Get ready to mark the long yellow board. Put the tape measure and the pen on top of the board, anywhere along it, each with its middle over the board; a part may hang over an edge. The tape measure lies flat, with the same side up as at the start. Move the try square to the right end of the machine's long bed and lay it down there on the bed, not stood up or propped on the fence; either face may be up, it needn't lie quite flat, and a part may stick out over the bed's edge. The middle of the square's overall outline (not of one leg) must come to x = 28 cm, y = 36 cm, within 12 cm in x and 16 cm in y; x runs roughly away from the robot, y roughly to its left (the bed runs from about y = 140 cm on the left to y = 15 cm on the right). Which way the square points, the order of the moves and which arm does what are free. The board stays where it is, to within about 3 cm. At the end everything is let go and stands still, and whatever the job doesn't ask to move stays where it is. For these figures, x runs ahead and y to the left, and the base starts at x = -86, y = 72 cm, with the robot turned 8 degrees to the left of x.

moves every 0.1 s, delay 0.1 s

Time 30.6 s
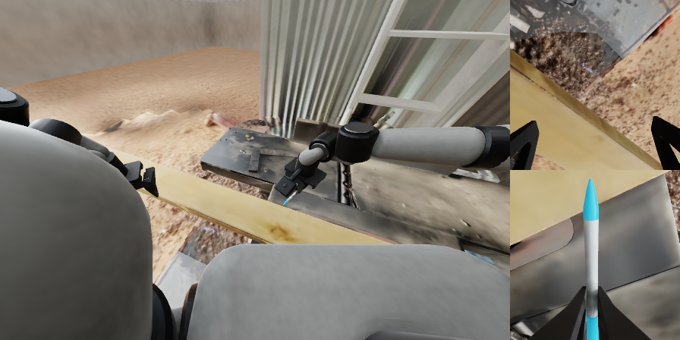C546 R532605323501600499431502573008e607529280 L422589304500600499409500459089e419504232

R444495461501498501492e466502535
R453502468e465501532
R460507475501497502492
R476513487
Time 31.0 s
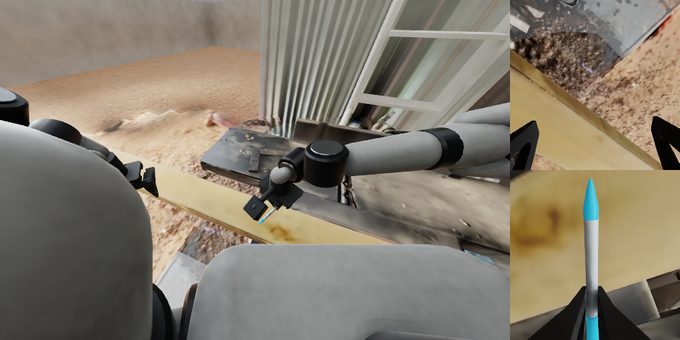C546 R514606308502600499431502572008e596531291 L422589304500600499409500459089e419504232

R488518495
R496515502
R497511502e494500504
R496505502502500501528e495497503
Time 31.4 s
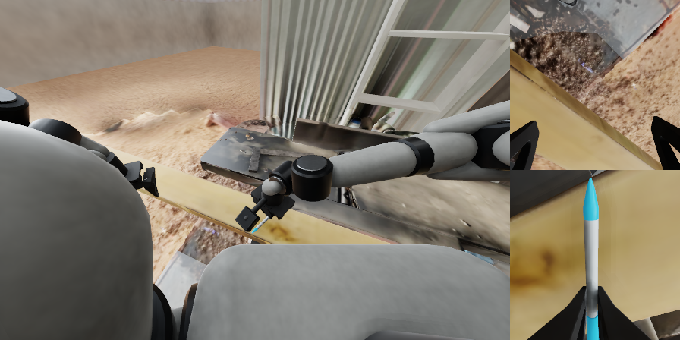C546 R511612306501600498431502572008e592535295 L422589304500600499409500459089e419504232

R497501501501499500528
R496499502501499501523
R497499502
R497499502
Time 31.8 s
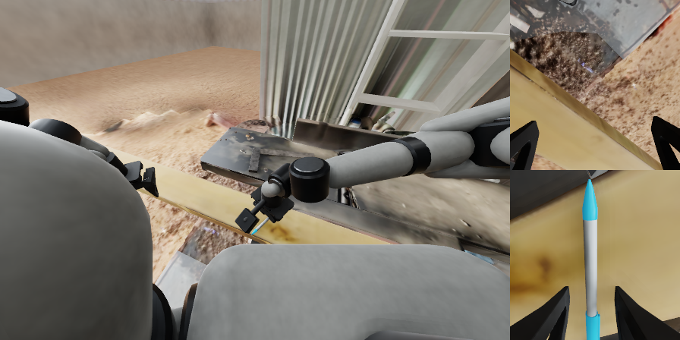C546 R510613305501600498431502572035e591534296 L422589304500600499409500459089e419504232

R497499502
R498500501
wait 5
R500488501
R499476502
R497470521502497499500
R496474539503493498500
